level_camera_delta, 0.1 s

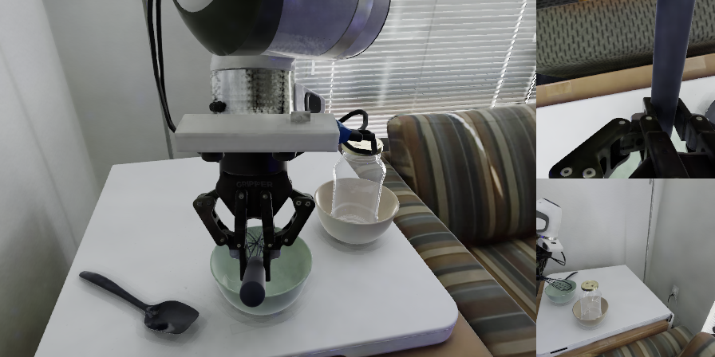R -20 303 308, -1 94 -34, -100 0 3, 22. Camera 447, -1 51 86, 100 2 0

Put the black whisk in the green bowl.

R501511500500500500478
